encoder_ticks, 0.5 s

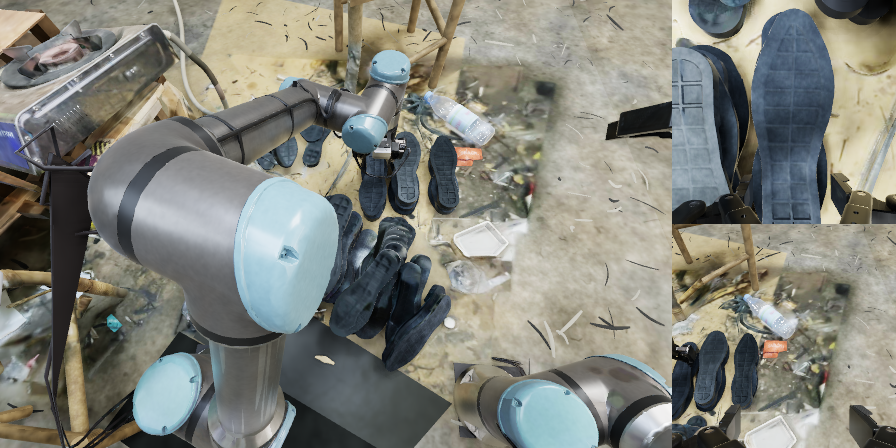R joints -73 -52 -111 -76 81 -165, 373 -373 438, 53 0 -85, 0 -100 0, 88. L joints -110 -122 -88 -59 90 -19, 580 -46 62, 1 1 -100, 1 100 1, 68. Camera 77 11 762, 40 6 -91, 7 -100 -3
1217,1453,784,1183,2970,169,88,798,663,1043,1371,3075,1830,68

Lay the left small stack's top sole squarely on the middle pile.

1217,1453,784,1183,2970,169,88,798,642,1027,1406,3074,1831,68
